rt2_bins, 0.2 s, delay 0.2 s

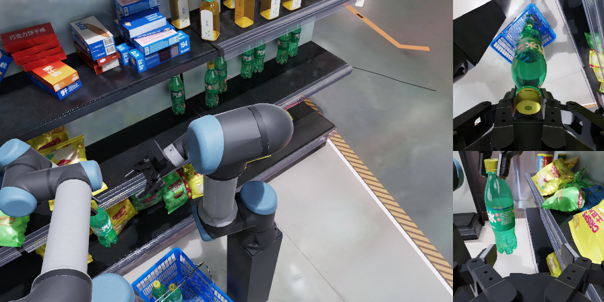R 321 27 785, 10 92 -38, 99 -11 0, 85. L 272 173 861, -23 -37 -90, 85 -52 0, 31. Camera -455 218 1801, 53 -40 -75, -60 -80 0

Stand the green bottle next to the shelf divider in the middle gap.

0 151 87 129 128 128 100 0 124 116 83 128 128 114 254
